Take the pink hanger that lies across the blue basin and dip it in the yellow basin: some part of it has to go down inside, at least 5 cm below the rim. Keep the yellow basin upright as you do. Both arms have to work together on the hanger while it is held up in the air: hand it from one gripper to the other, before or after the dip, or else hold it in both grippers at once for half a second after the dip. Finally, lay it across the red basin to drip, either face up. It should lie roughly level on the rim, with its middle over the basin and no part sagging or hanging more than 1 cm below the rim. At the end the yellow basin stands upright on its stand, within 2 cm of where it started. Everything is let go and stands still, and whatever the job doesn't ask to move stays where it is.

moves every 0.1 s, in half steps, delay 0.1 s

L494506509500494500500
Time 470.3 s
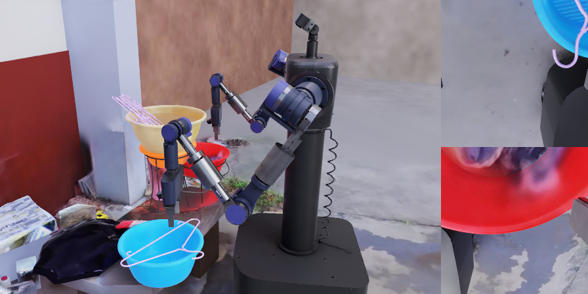C520 R496686800504600499511500599090e553669802 L458683567500600500512500599090e513669555

L493516515498490498500
L483530535498480498500
L473540554498468500500
L462552576498458500500
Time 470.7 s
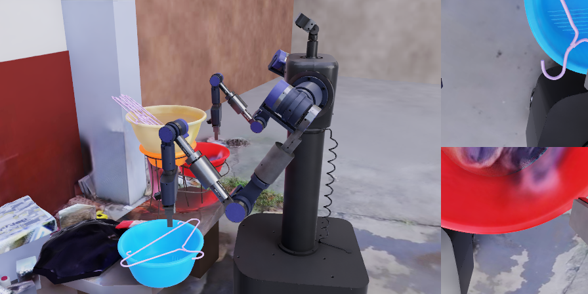C520 R496686800504600499511500599090e553669802 L453688575500600500493500600090e513669562

L453562590500450500500
L452564594500448500500
L452566594498446500500
L450566594498448500500
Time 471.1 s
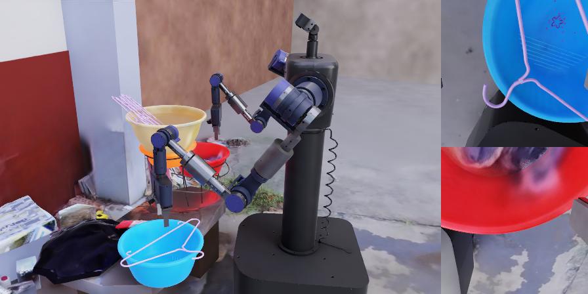C520 R496686800504600499511500599090e553669802 L441701596499600500452500588090e513668579

L452564594500448500500
L459554579500456500500
L468546565500466498500e479482522
L481532541500478498500e482488500
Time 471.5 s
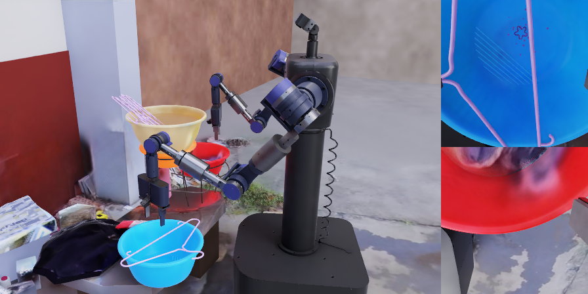C520 R496686800504600499511500599090e553669802 L431712614499600500423499564090e511664591

L490520520498490500500
L499514506
L503508496
L505508495
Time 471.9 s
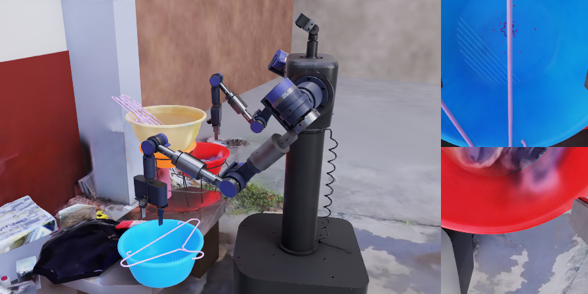C520 R496686800504600499511500599090e553669802 L429714617498600500420498560090e509662592

L507508495
L507508495
L507506495
L505504497
L502504498
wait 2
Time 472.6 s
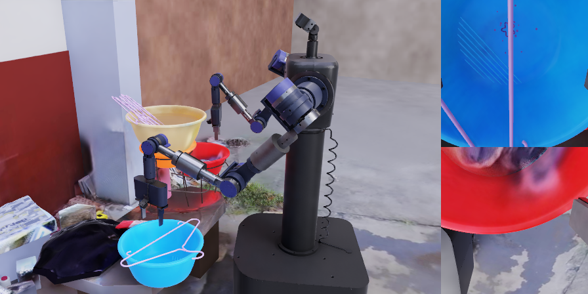C520 R496686800504600499511500599090e553669802 L430714617499600500420499560090e509663591

hold
L500514498
L500526498
L499556494500500500487
L500582492500500500487e508514469
L502584492500500498479e505512466
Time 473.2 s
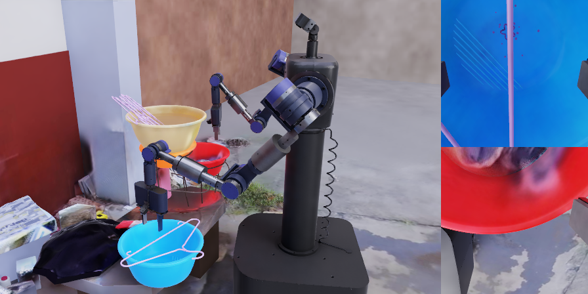C520 R496686800504600499511500599090e553669802 L429726616498600500420499561078e511664589

L501580494498500500482
L501560496500500500478
L501540496500500500482
L500528500500500500478
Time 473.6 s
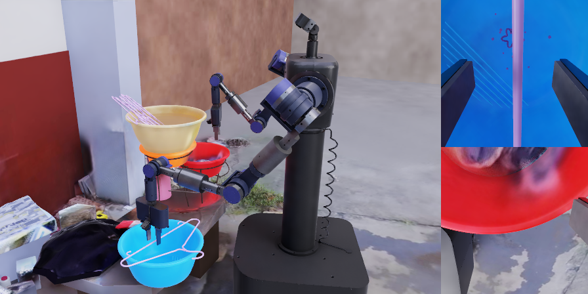C520 R496686800504600499511500599090e553669802 L430739615499600500421499561045e512666586

L500522500500500500481
L500510500500500500468e495500487
L500502500500500500472e495500487
L498500498500500500492
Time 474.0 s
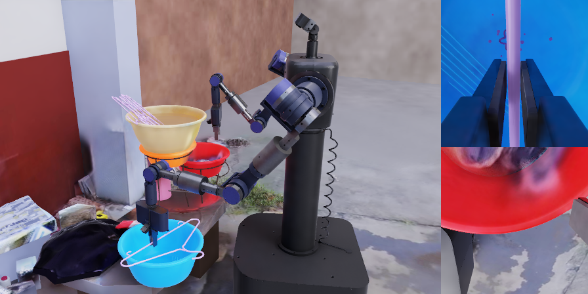C520 R496686800504600499511500599090e553669802 L430742616499600500421499561007e511666584

L498500498500500500493
L500500500500500500493
L500500500500500500494
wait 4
L500488502
L500476502
L501450506504504501494
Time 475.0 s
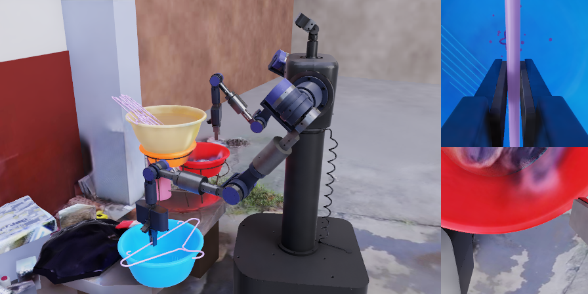C520 R496686800504600499511500599090e553669802 L430740615499600500420499561007e511666584

L502428511505508503494
L505406526511516506494
Re503496515 L506388538514524509494e498500489
Re502496519 L509386545518528512494e495500487
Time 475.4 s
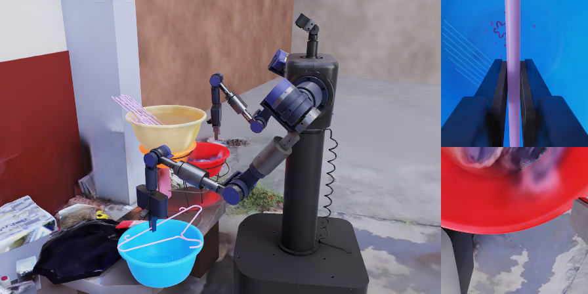C520 R496686800504600499512501599090e553669802 L430719621495600508429490569007e511666584

L508388549520530512494
L510390553521530515494
L511390557521532517494
L513392558519532516494
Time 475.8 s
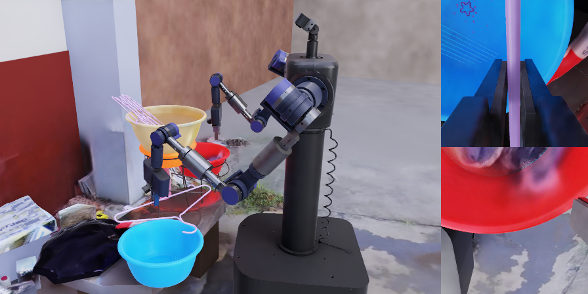C520 R496686800504600499511501599090e553668804 L433692633487595527452470582007e509665583

L513390558521532519494e478488499
Re504496519 L513390558520532521494e474486497
Re504494521 L513392558518532520494
R500488502 L513390558518532520494
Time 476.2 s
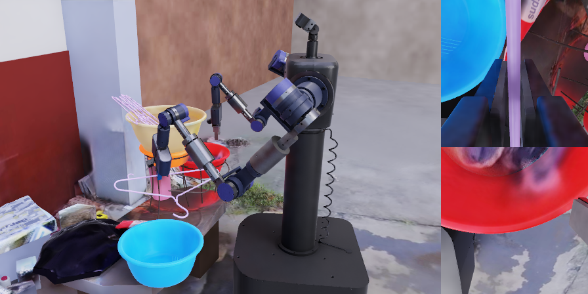C520 R497685800504600499511501599090e553668805 L436668646482587545479452585007e504661586

R498476498498498502500 L513386558518530520494
R492452490490490508500 L515384556516528520494
R487434485485484513500 L515384556516528522494e458464514
R482420480478478520500e470476527 L515384558516526522494e457460512
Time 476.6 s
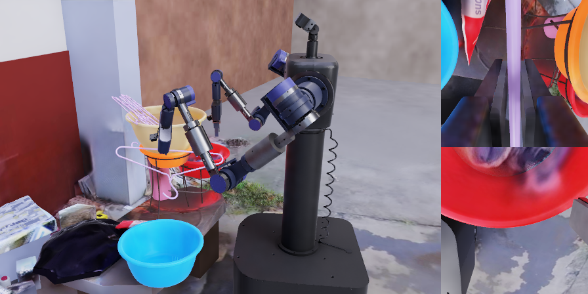C520 R495677798499600493504507600090e549666807 L439646657481579558504441581007e498655590

R477412475472472527500e470474528 L515384556516526520494
R475412474471470531500 L517382557516526520494
R475412470471470531500 L517382557516526522493
R476412468471472533500 L517384557516526522493
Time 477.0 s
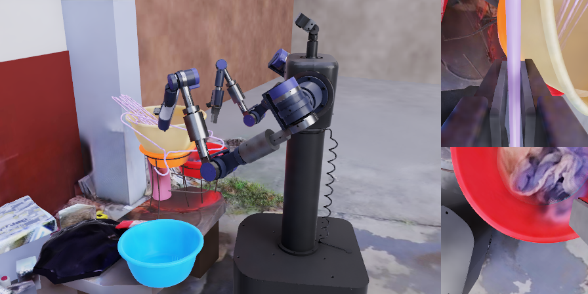C520 R489656792480592466475528593090e542660809 L443618670482567572532435569007e488643596

R476412468470472535500e483480523 L517384557516524522493e456444514
R476410468472472535500e488478530 L520384559516526524493e458442508
R479408471474472536500 L520386559516526524493
R480404469472474535500 L520388563518526524493
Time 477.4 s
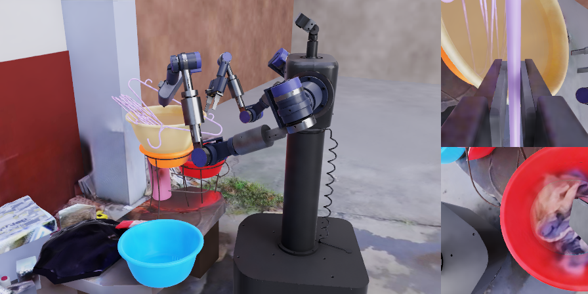C520 R484639786467577446450535580090e537657810 L447596682486556581552434554007e482633600

R482402470472474535500e480480510 L521390566518526524493
R484402470474474536500e484480517 L523396568517528526493e472444508
R485402472475474534500 L524398570519530528493e473446503
R486398471474474536500 L524412572521528529493
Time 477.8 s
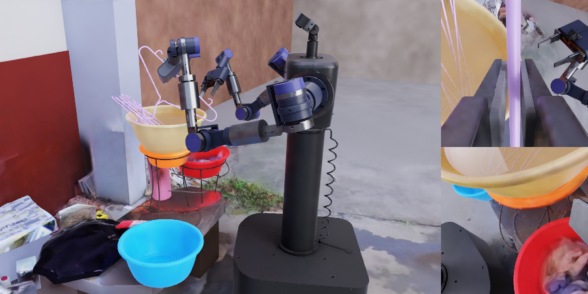C520 R479618780462554425427532561090e531653808 L452573697495542590575442531007e478622605

R487396473472474535500 L527420577522530531493
R489396473472476535500e468476485 L528436581524532533493
R491396474472478535500e468476479 L528446583528530534493e498486508
R492400472474478536500 L529464586530528533493e502498502
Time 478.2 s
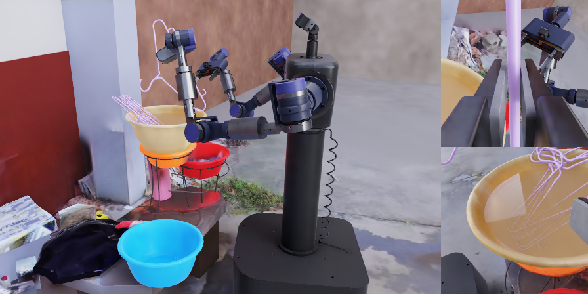C520 R476596774464527410411519541090e522648802 L459558715509525596592462501007e478617610

R490400467474480538500 L527478585530528535493
R493416464476486530500 L529490590530524533493
R494434460481488523500 L532498594530522531493
R495460464489492512500 L529506586524516523493e512496519
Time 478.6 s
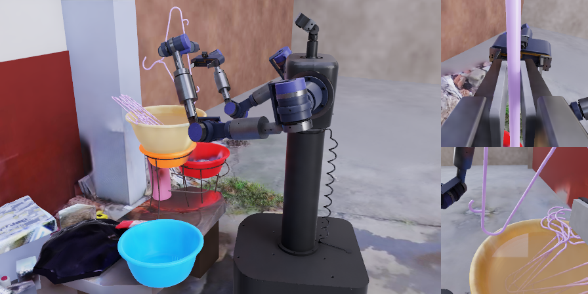C520 R472578767470503405404501530090e516644793 L464555734523506597597492478007e481617614

R497482473495496503500 L525508577519510516493e502490509
R503492486 L514506552510506510493
R505496497 L508502530
R506496499 L507498516
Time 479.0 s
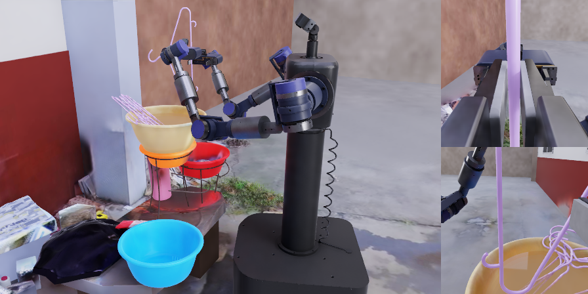C520 R471576763472500404404500528090e515643789 L467557746527500596596501473007e482616617

R506496499 L503500505e492496490
R506498499 Le490496488
R506498501
R504498501
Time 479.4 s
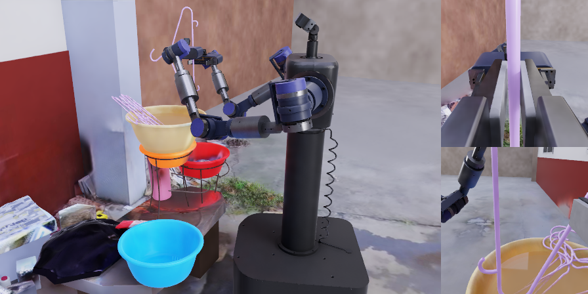C520 R472576763472500404404500528090e515643789 L469557747528500596596501472007e482615617

hold
hold
hold
R498498489
R496496479
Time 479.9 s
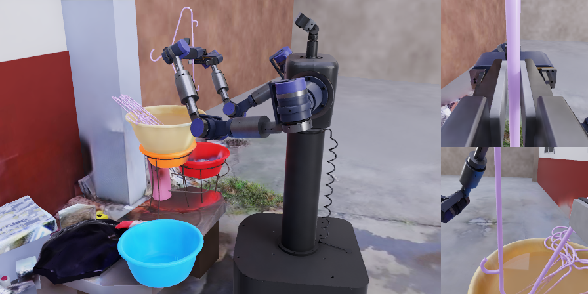C520 R472576763472500404404501528090e515643788 L468557747528500596596501472007e482615617

R491494455502504500487
R485490434502504500487
R483494431500502500479
R484498438500502500482
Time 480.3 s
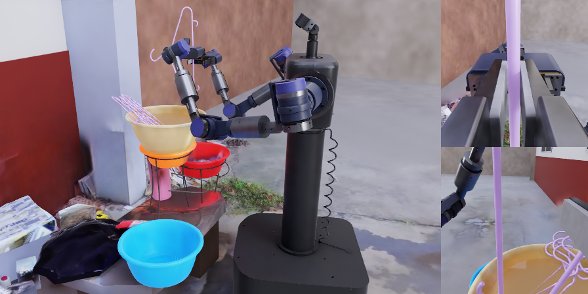C520 R469574751470501405405500530065e515644782 L469557747528500596596501472007e482615617

R487500454500500500478
R490500467500500500482
R495500476500500500478
R496500481500500500482
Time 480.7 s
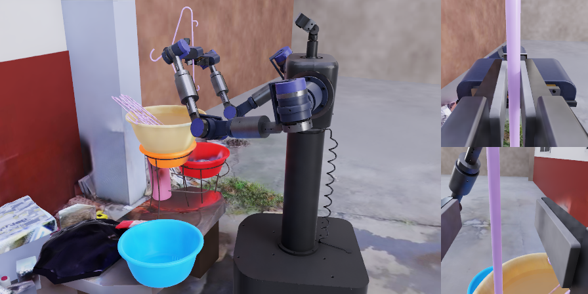C520 R467574742470501405405500530030e515645777 L469557747528500596596501472007e482615617

R498500491500500500468
R500502498500498500472
R500500500500500500491
R500500500500500500494
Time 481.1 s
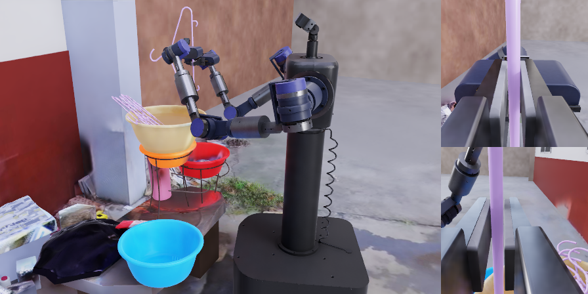C520 R466574741470501405405500530007e515645776 L468557747528500596596501472007e482615617

R500500500500500500494
R500500500500500500494
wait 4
L500500500502500500514
L500500500502500500511
hold
hold
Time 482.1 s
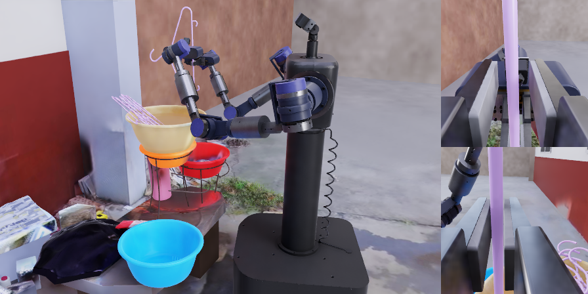C520 R466574741470501405405500530007e515645776 L468556747528500596596502472019e482615617

hold
hold
L497500487500500500540
L493500474500500500540
R490500508 L487500444500500500540
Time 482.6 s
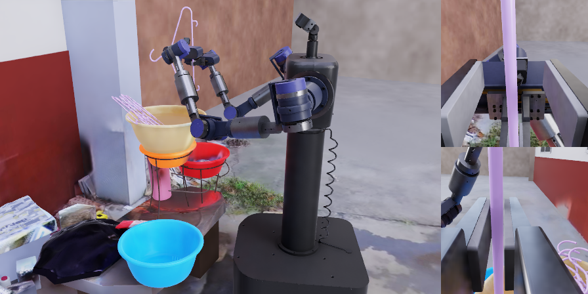C520 R466574741470501405405500530007e515645776 L468556745528499596596502472058e480616613

R482500517 L484500419500500500532e467518430
R462508535 L485502395500500500516e465528411
R442514551498498500494 L487504375
R442538553 L495504387
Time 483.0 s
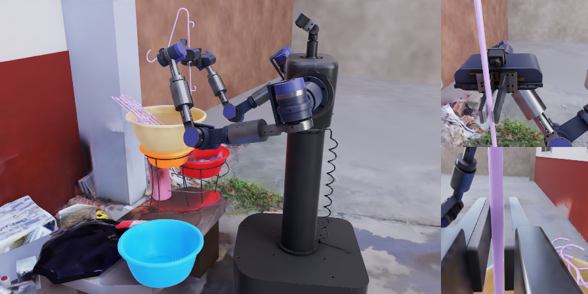C520 R458576748471500404404500529007e515645780 L466556723528499596596502472090e476621600

R447562550498498500494 L501502406
R462592535 L501502437
R477614522 L499502463
R490604510 L501502484
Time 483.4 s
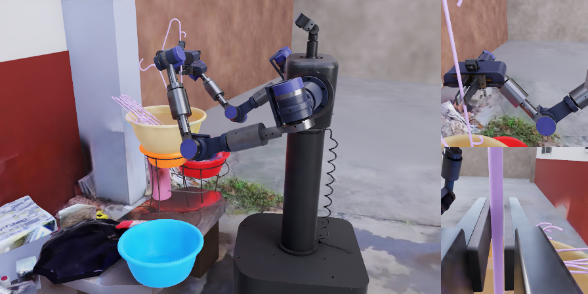C520 R450594756472499404404499528007e519649785 L466556708528499596596502472090e474626591

R498586502 L501500496
R500558500
R502536500
R500516500
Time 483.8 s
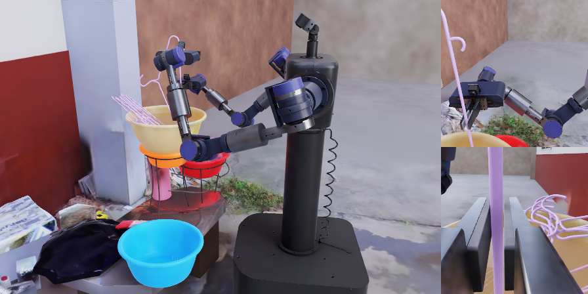C520 R449608757472500404404500528007e526655785 L466556708528499596596502472090e474627590

hold
hold
hold
R500488500
R500474500
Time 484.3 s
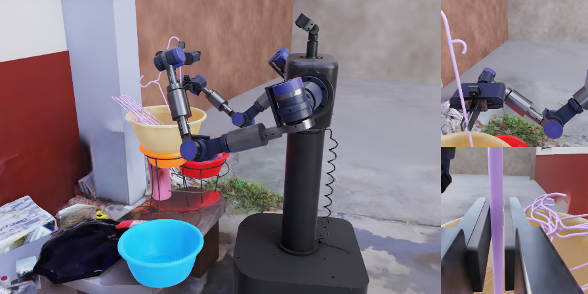C520 R449608757472500404404501528007e525654785 L466556708528499596596502472090e474627590

R500446500
R500420500
R502394502500500498494
R503376507503502495494
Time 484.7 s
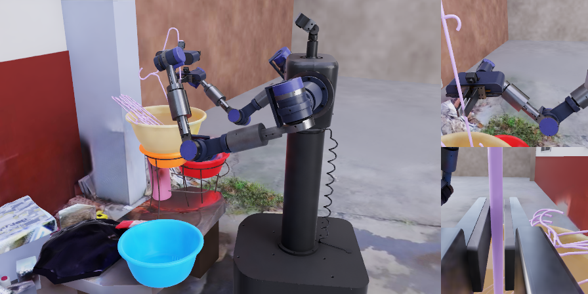C520 R449591757472499404404503528007e518647786 L466556708528499596596502472090e474627590

R503396517506506483494
R505422524508510473494
R509456535510518463494
R511484545511524455494
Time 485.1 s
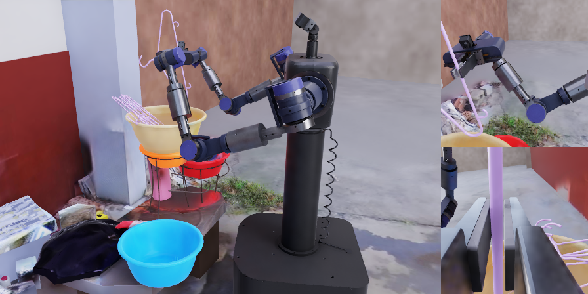C520 R451574761465511407409522536007e509635793 L466556708528499596596502472090e474627590

R517516555510526453494
R522536560510528453494
R529560567509530457494e531516566
R533576570506530460494e544532566
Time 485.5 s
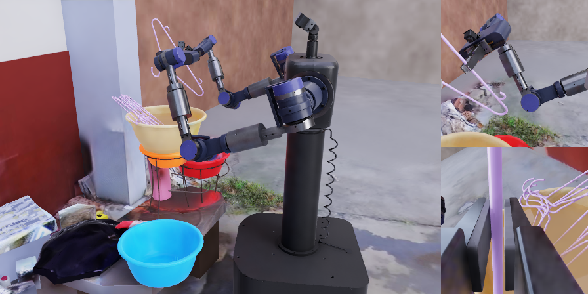C520 R456581774454532417432548556007e511633803 L466556708528499596596502472090e474627590

R537594571506526462494
R540600572504524468494
R541604570506524473494
R541608568505522475494
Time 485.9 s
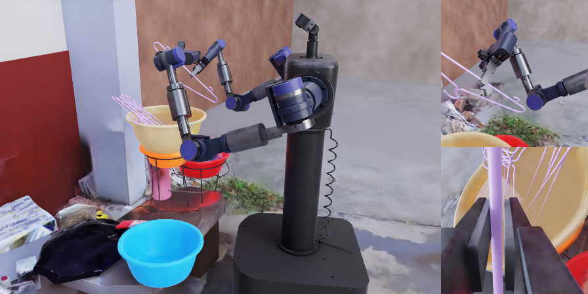C520 R464602789449547428458559568007e523643813 L466556708528499596596502472090e474627590

R542612564505520475494
R542614562505518475494
R541616557505518475494
R540618555507518475494
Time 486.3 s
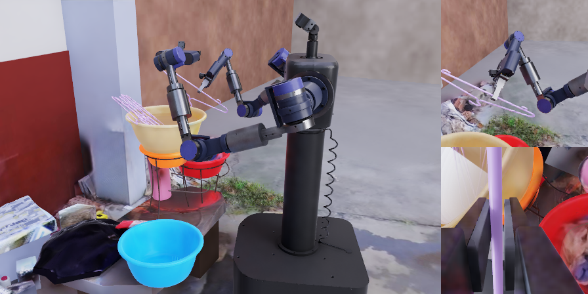C520 R473627803450559437480563575007e540654818 L466556708528499596596502472090e474627590

R539620549508518473494
R538620545510518471494
R534620534515518468494
R530620523515520464494
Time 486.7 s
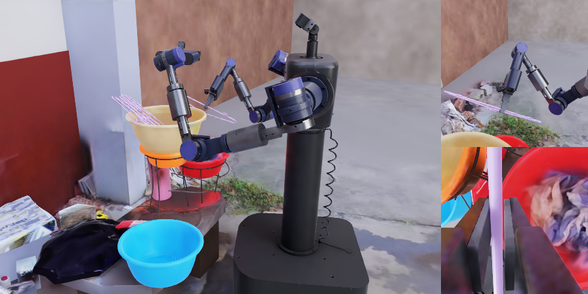C520 R481652813456575450504557582007e555662820 L466556708528499596596502472090e474627590

R518608502520518461494
R511596486525518460494
R500582471528518461494
R494576462532516462494
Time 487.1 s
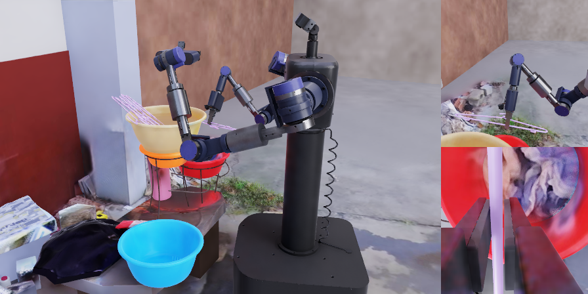C520 R484677809479594474535532588007e558665817 L466556708528499596596502472090e474627590

R485576454533516468494
R482580447533516470494
R485586454528512475494
R485590462522508482494
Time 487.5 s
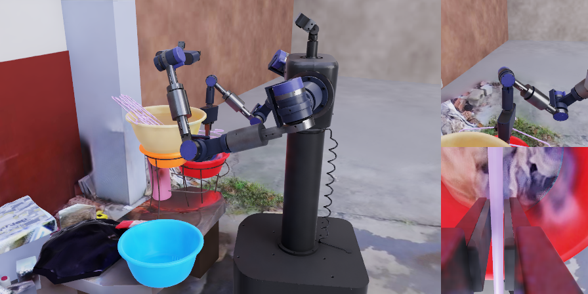C520 R481695800498600497548504587007e553666810 L466556708528499596596502472090e474627590

R491574476514504491494
R495556485507502495494
R499540494
R500528498
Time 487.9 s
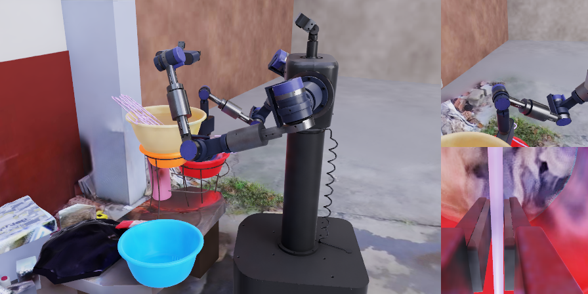C520 R479705797502600502550497587007e553668806 L466556708528499596596502472090e474627590

R500520500
R500514500
R500506500
hold
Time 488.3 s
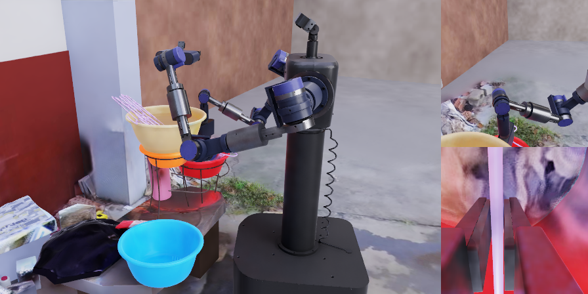C520 R479708797501600502550498587007e554668806 L466556708528499596596502472090e474627590

hold
hold
R500502500500500500514
R500500500500500500512
hold
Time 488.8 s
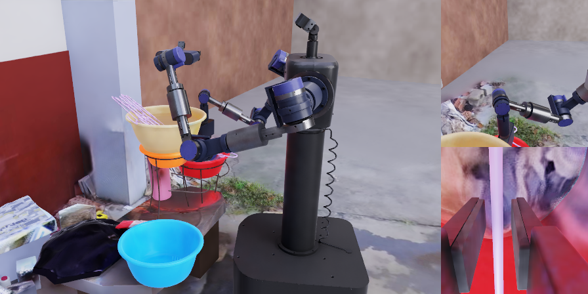C520 R479708797501600502550498587020e554669806 L466556708528499596596502472090e474627590

hold
hold
hold
R500488500500500500540
R500478500500500500540
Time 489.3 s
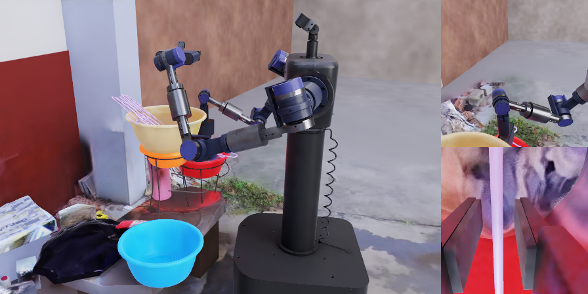C520 R480708797502600502550497587038e553668806 L466556708528499596596502472090e474627590

R503452505500500500540
R505426507500500500531
R507420516500500500516
R510424522
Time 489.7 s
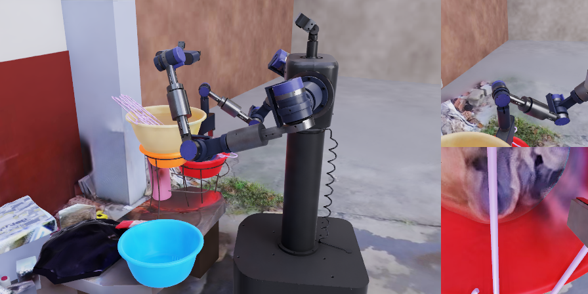C520 R481695798502600502550497587090e549666808 L466556708528499596596502472090e474627590

R508446520
R505468513
R503486507
hold
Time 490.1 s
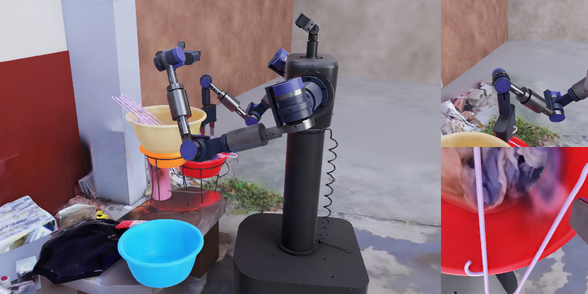C520 R482687801502600502550497587090e546663810 L466556708528499596596502472090e474627590

hold
hold
hold
hold
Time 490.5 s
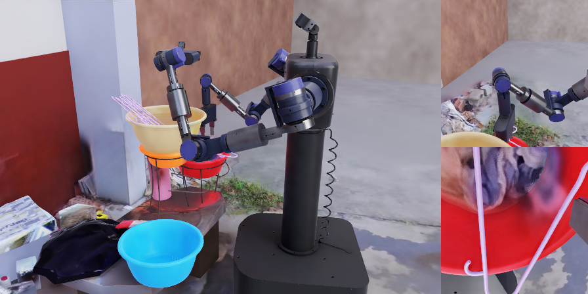C520 R482687801502600502550497587090e546663810 L466556708528499596596502472090e474627590

hold
hold
hold
hold
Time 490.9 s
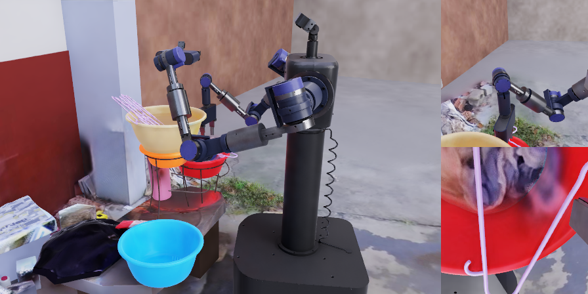C520 R482687801502600502550497587090e546663810 L466556708528499596596502472090e474627590

hold
hold
hold
hold
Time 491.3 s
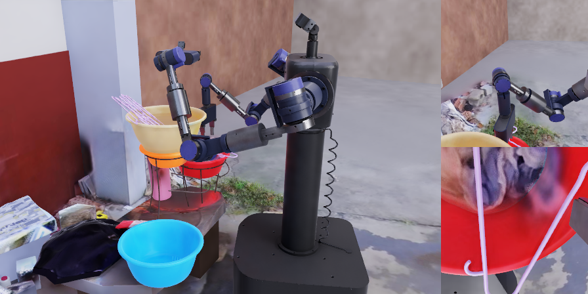C520 R482687801502600502550497587090e546663810 L466556708528499596596502472090e474627590

done
